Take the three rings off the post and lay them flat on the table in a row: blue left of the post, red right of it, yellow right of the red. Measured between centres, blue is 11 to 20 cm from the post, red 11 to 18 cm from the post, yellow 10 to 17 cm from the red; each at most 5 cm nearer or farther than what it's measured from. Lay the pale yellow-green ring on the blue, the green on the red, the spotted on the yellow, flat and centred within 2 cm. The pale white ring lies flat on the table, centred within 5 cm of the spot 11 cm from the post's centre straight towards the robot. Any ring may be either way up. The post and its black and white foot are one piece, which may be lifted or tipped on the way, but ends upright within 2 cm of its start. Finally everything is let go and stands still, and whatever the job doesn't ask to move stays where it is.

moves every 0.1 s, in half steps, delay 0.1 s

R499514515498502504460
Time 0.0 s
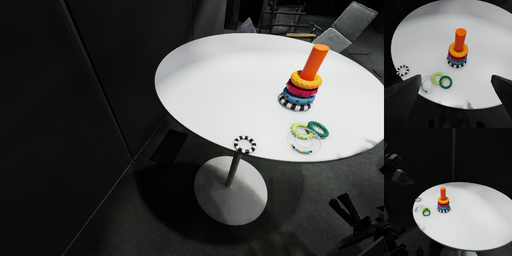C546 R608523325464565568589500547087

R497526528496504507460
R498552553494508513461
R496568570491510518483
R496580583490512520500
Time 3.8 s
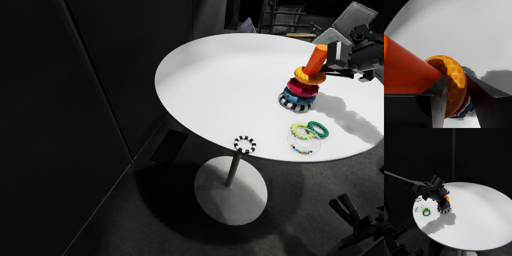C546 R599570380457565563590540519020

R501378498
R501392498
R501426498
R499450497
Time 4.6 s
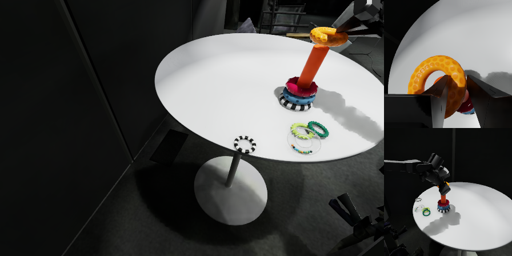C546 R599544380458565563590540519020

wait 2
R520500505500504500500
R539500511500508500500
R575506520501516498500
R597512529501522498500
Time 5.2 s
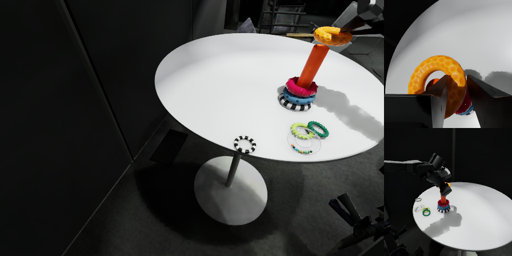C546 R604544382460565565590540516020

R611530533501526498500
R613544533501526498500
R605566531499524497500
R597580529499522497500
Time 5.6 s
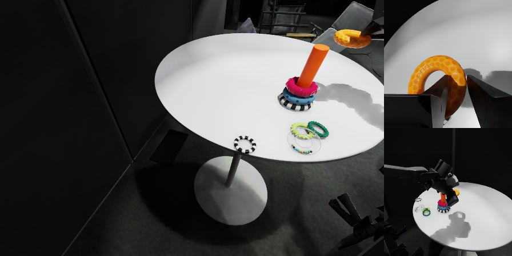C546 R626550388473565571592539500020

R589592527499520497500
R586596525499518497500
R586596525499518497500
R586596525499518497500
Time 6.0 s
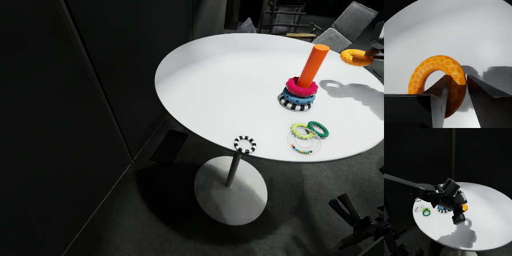C546 R644568394484565574592537488020

R572594521498516499500
R559592516498514499500
R533576510498508499500
R515564505
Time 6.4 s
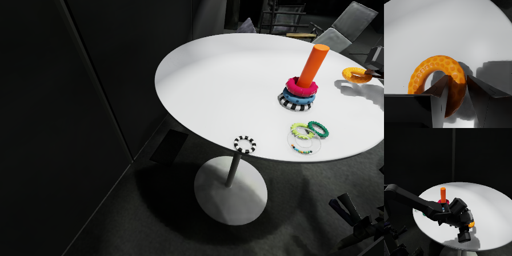C546 R658586397493566575591536478020

R504542502
R500532500
R500516500
R500506500
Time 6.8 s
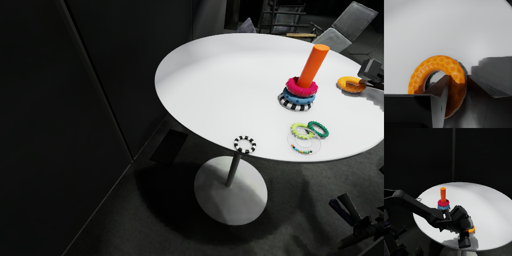C546 R659594398493566575591535477020

hold
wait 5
R501496498500500500515
R501492498500500500515
R500476496500500500510
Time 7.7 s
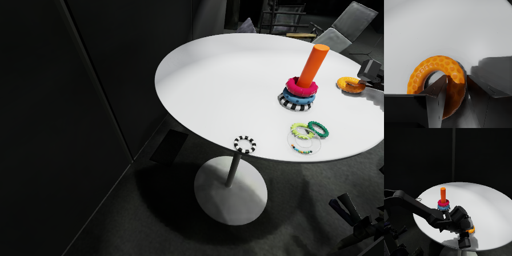C546 R659595398493566575591535477031

R499460493
R474450480502494501500
R451450469502488501500
R415460455501478503500
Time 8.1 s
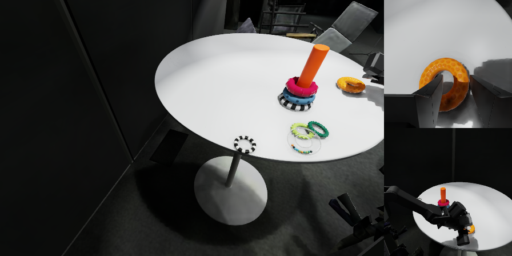C546 R656587395492566574591536478033

R392466448501472503500
R381470442501470503500
R379468443501470503500
R382466445501470503500
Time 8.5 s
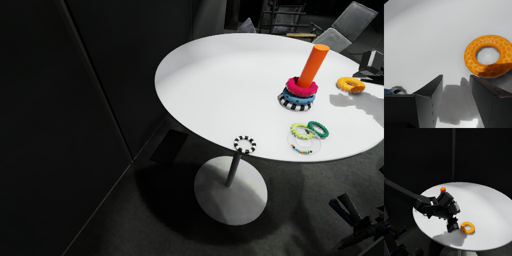C546 R635580384477566572593538496033

R382468445501470503500
R399472451501474503500
R416478458501478503500
R445482472501486503500
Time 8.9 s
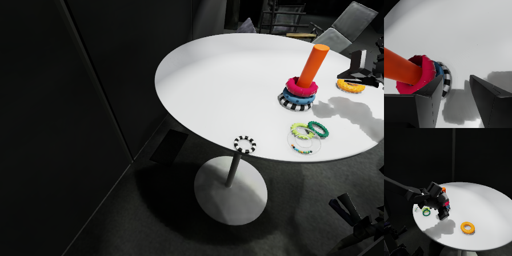C546 R614575374462565566591539513033

R459488479499490502500
R479494492
R494496499
R499496502
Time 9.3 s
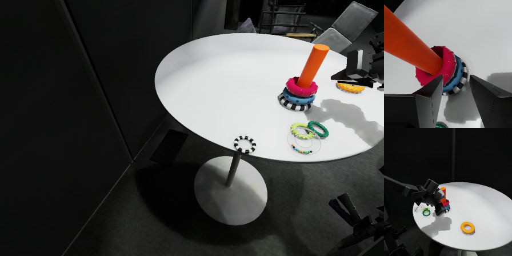C546 R607573370458565563590540519033

R499496502
R499496502
R499496502
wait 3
R490512515
R480526530
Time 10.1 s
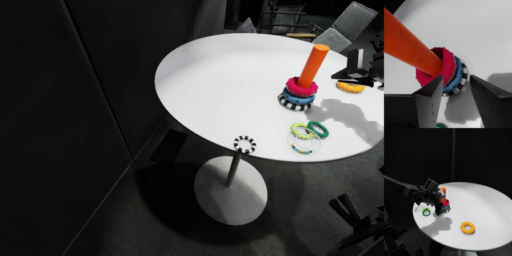C546 R607573371457565563590540519033

R470536541
R469538545
R478532536
R483522525
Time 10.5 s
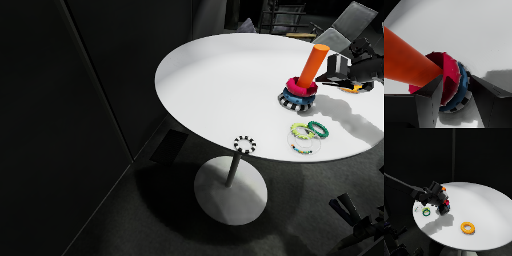C546 R601580378457565563589540519033

R494512513
R500504504
hold
hold
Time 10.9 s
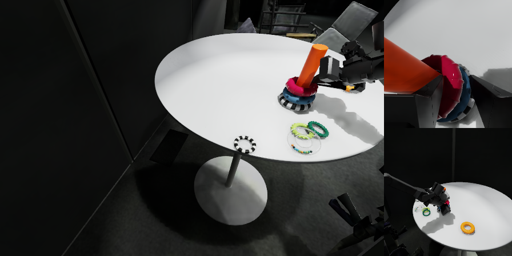C546 R600582381457565563589540519033

R500502500500500500482
R500502500500500500482
R500502500500500500492
R501502498500500500494
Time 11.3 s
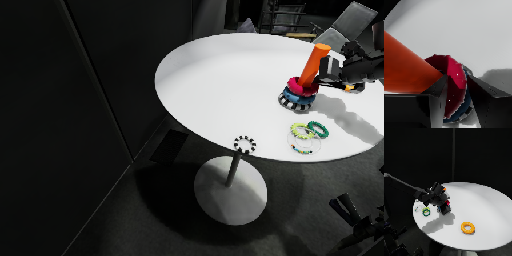C546 R599582381457564563589540520021

R501502498500500500494
R500502500500500500494
R498480499500500500504
R495458497
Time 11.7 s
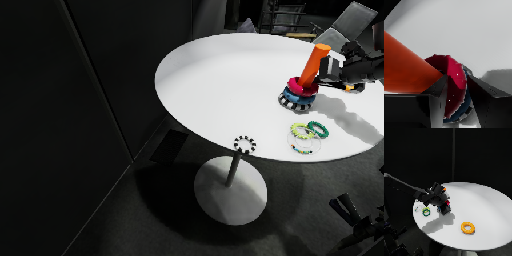C546 R600582380457564563589540520021

R495418497
R496388500
R500374500
R499374497
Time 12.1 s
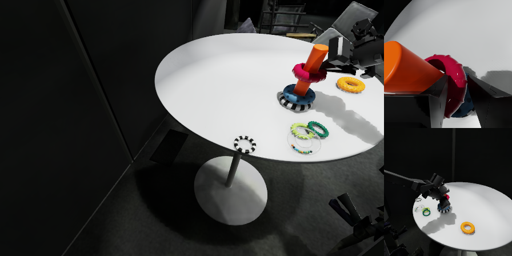C546 R599566380458565563590540519021

R499390497
R498404499
R498432499
R500452500
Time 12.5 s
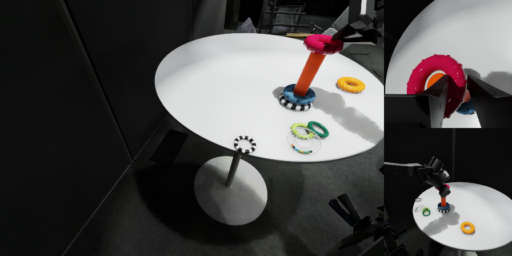C546 R599546380457565563590540519021

R500478500
R500488500
R499496502
R499494502
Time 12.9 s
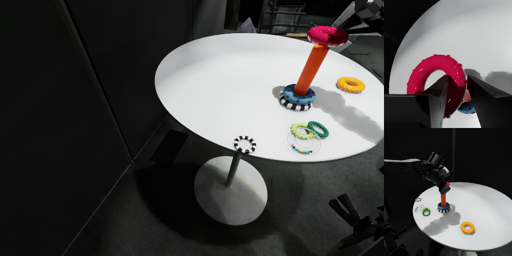C546 R599543380457565563590540519021

R499492502
R500494500
hold
hold
hold
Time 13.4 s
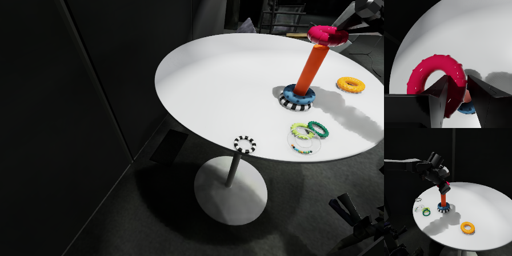C546 R599542380457565563590540519021

hold
R517498506501506498500
R535500511501514498500
R565502517501528498500
R586506521501538498500
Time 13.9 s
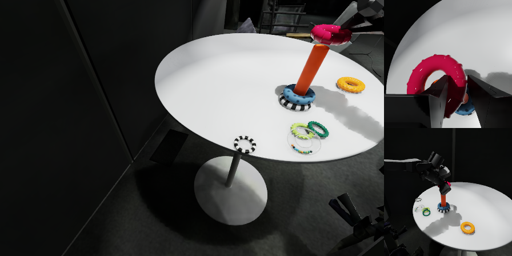C546 R603542382462565566591540514021

R595500512502540496500
R595494499502538496500
R571478471501526498500
R548468448500516500500
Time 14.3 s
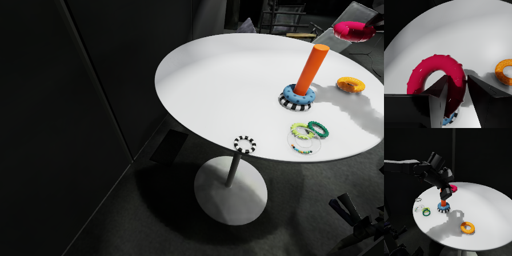C546 R622541383482564574592537490021

R530484441498510499500
R528508445498510499500
R522558473498508499500
R519592498498508499500
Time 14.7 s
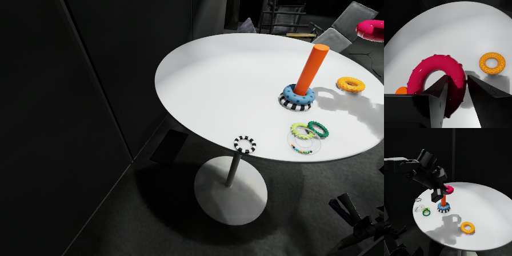C546 R628539373488565575591537483021

R513618527498508499500
R509626545498508499500
R504624558
R502622564498504499500
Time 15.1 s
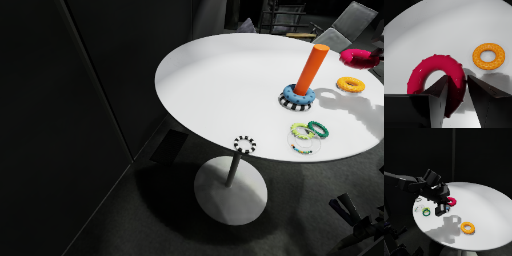C546 R631562378492565575591536478021

R499612555
R500604545
R499582529
R499566515
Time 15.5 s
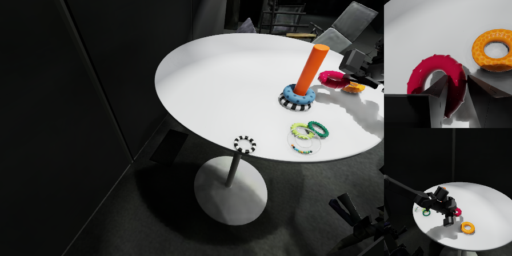C546 R631584388494566575590535476021

R500544504
R498532499
R498518499
R498506499
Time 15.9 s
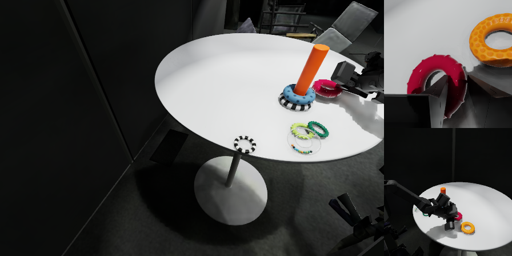C546 R631592389494566575590535476021

hold
hold
hold
R500498500500502500540
R498492499500500500540
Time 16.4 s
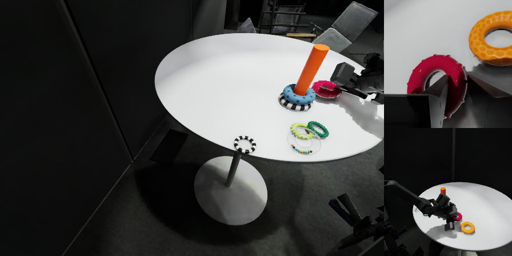C546 R631593389494566575590535476027

R500476496500500500540
R501462489500500500521
R484462465498498499505
R468468444495496497500
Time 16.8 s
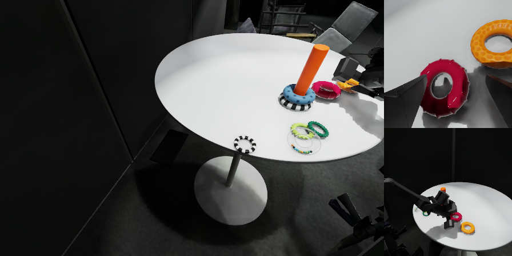C546 R631587387494566575590535476073

R439486413488494496500
R425498395487492495500
R416506382487490495500
R419506381485490495500
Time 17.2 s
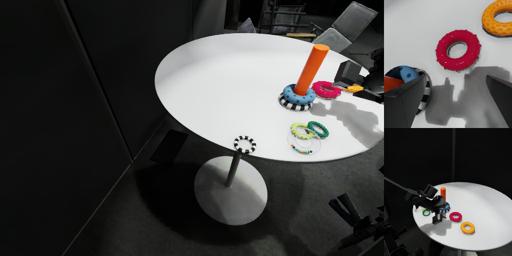C546 R618584370492571570593531479074

R417502384487492495500
R417502384487492495500
R430502400488492496500
R441502417488492496500
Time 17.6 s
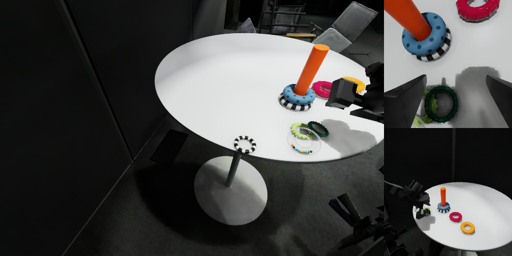C546 R602583347490577563595526482074

R462502443492496498500
R473502460
R489502481
R496502494
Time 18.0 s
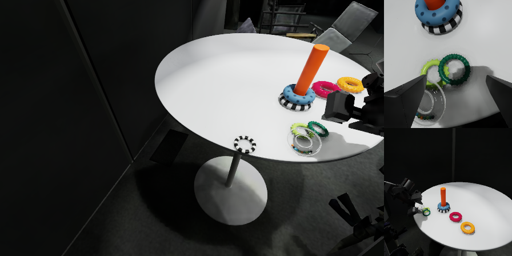C546 R594583336490580559596525484074

hold
hold
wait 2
R499518511498498499500
R497536523
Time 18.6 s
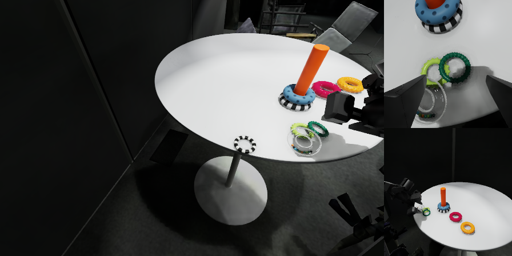C546 R594584336490580559596524483074

R495552531
R495554533
R497542528
R496530521
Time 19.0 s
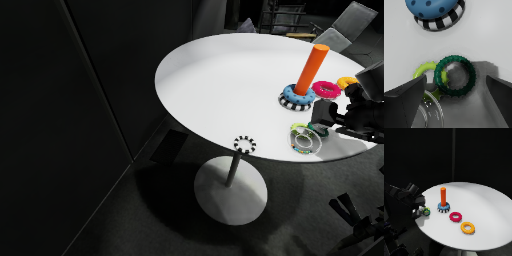C546 R594593341490580559596524484074

R497516510
R499506502
R500502500
hold
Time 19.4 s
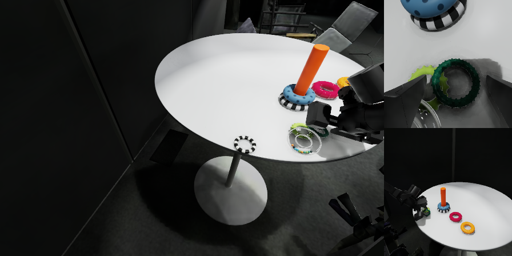C546 R593596343490580559596524484074

R500502500500500500476
R501502498500500500476
R501500498500500500488
R500500500500500500494
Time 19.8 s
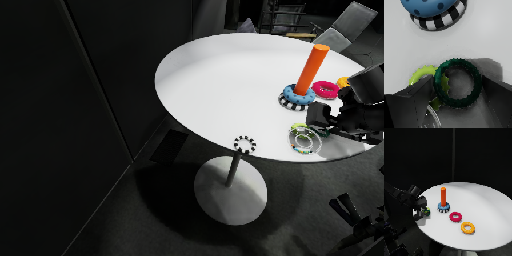C546 R593596343490580559596524484057

R500500500500500500494
R500500500500500500494
R502478501500500500504
R504460502
R517448524502494496500
R530450542502490492500
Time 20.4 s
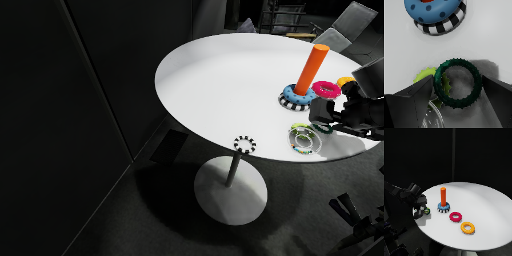C546 R594592344490580559596524484057

R550464570503484486500
R561478587504478484500
R570484596504476484500
R570486596502476483500
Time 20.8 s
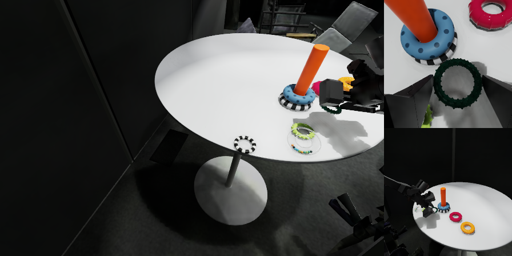C546 R604585358490580559599515496057

R565486593502478483500
R566484591502478483500
R556488575503482486500
R545490563503486490500
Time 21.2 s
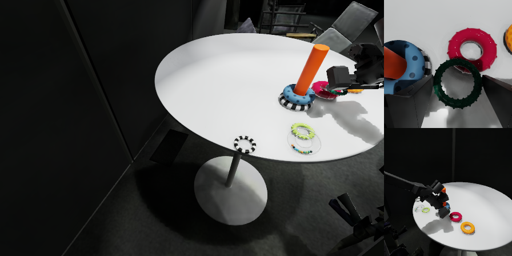C546 R617583377490581558599504512057

R528494541501490494500
R521496529501492494500
R509496513
R504498506
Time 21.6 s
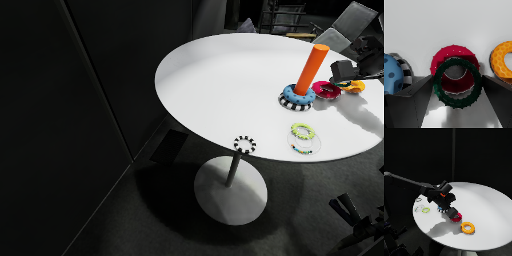C546 R623583384490581558598500519057

hold
hold
R494512521
R491528540
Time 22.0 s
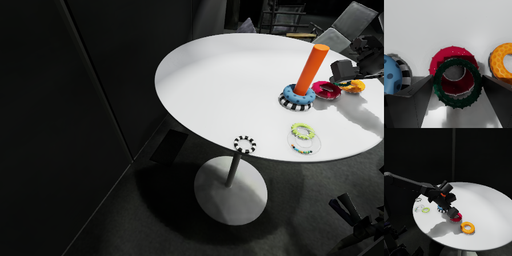C546 R623583385489581558598499519057

R493534537
R495534522
R497520510
R500506504
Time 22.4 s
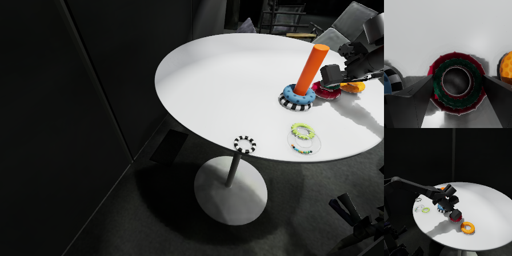C546 R622590391489581557598499519057

hold
hold
hold
hold
R501498503500500500530
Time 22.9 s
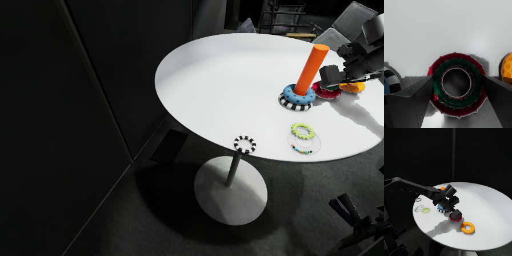C546 R622590391489581557598499519057

R500500500500500500530
R500500500500500500520
hold
R503482490
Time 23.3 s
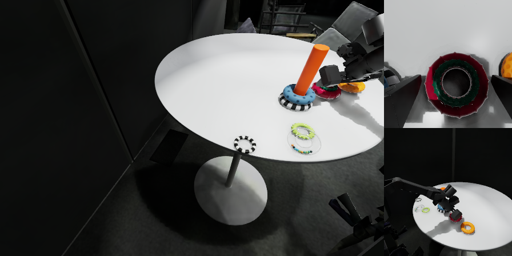C546 R622590391489581557598499519087

R502462479
R496460460500496500500
R489470445501494498500
R472490419504488497500
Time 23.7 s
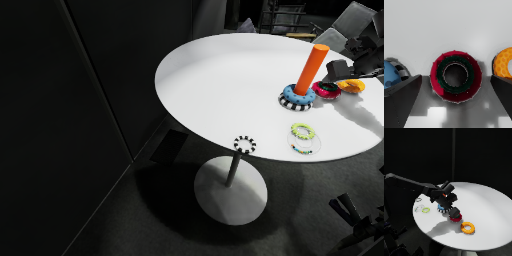C546 R622583386489581557598499520086

R457502402506482496500
R448510391507478495500
R442510388507476495500
R438510388507476495500
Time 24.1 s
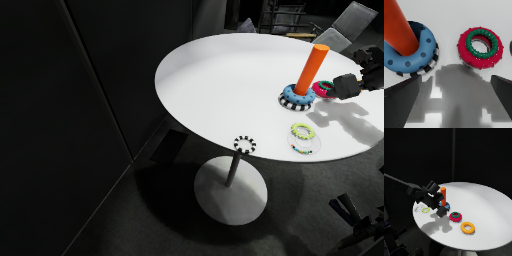C546 R613583366483579559595496532086

R435510389509476496500
R431510392510476494500
R426510393510474494500
R426510398509474496500
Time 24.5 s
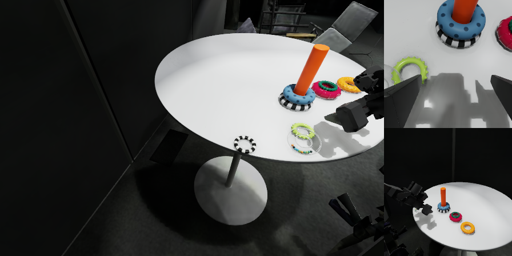C546 R599584344475576560587490548086

R427510400509476496500
R439508418508480497500
R449506432506482496500
R465504453505488498500
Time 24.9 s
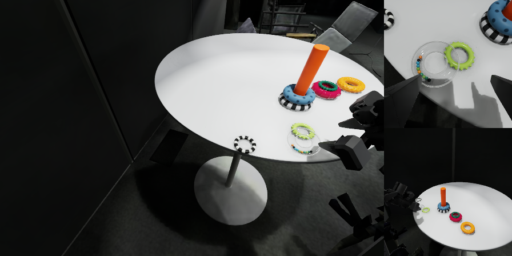C546 R586586326468573560578484561086

R476502468505492498500
R489500486
R498500495
hold
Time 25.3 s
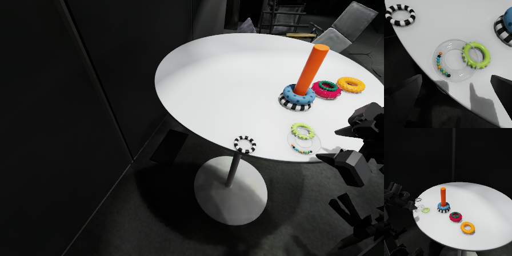C546 R582586320465572560574482564086

hold
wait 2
R494514513
R490530524
R486538533500502500500
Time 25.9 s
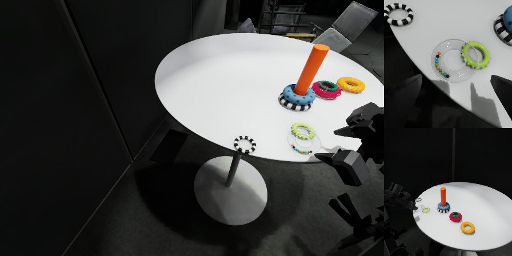C546 R582588322466572560575482564086

R483542534
R484532528
R489522521
R495510511
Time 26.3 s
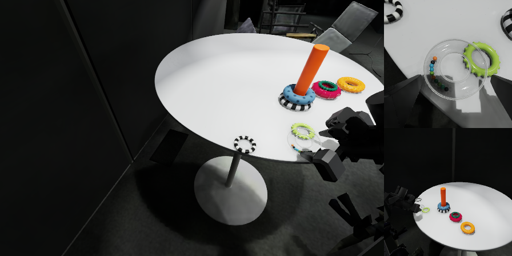C546 R579595327466572561576482563086

R498504504
hold
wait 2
R498502499498500499485
R498502499498500499485
